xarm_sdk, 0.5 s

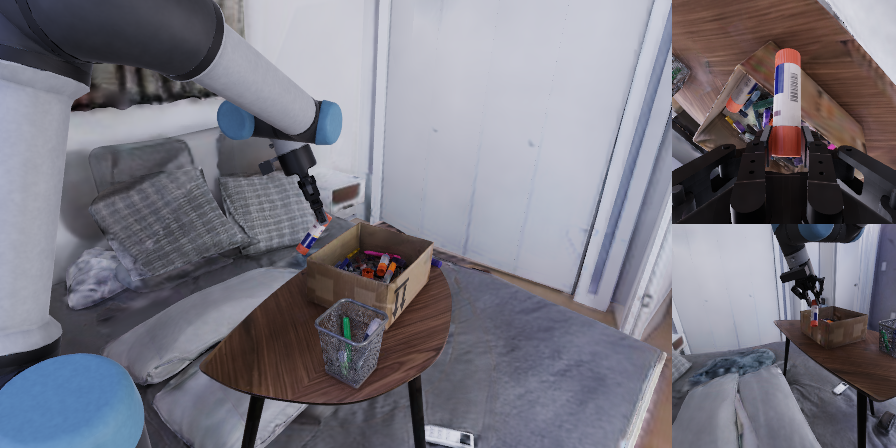R 592 149 177, 8 -42 -91, 73 64 -23, 25. Camera -88 -359 544, 75 51 -42, 57 -82 1
arm.set_servo_cartesian([592.2, 149.3, 176.5, -165.6, 20.8, 136.4])
arm.set_gripper_position(249)

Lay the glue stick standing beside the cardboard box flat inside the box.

arm.set_servo_cartesian([611.9, 133.0, 189.2, -166.2, 8.0, 143.2])
arm.set_gripper_position(0)
